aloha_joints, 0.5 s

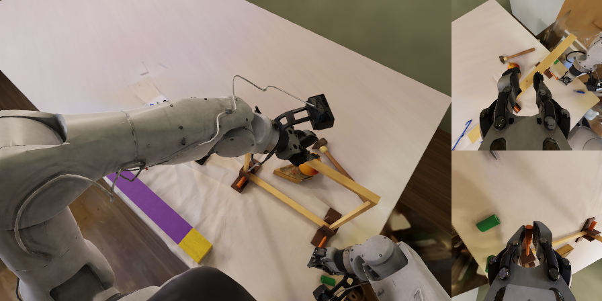R joints 42 -71 -65 -86 -101 -6 -53, 415 -126 55, -20 36 -91, -7 92 38, 15. L joints -79 -80 74 -100 -65 -20 -7, 541 60 352, 63 -53 -57, -65 -76 0, 25. Camera 177 17 868, 38 33 -86, 66 -75 0
[-1.383, -1.395, 1.288, -1.740, -1.132, -0.345, -0.115, 0.21, 0.731, -1.236, -1.129, -1.496, -1.756, -0.113, -0.932, 0.13]

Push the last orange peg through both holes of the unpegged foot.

[-1.383, -1.395, 1.288, -1.740, -1.132, -0.345, -0.115, 0.21, 0.646, -1.262, -1.126, -1.411, -1.762, -0.087, -0.931, 0.00]
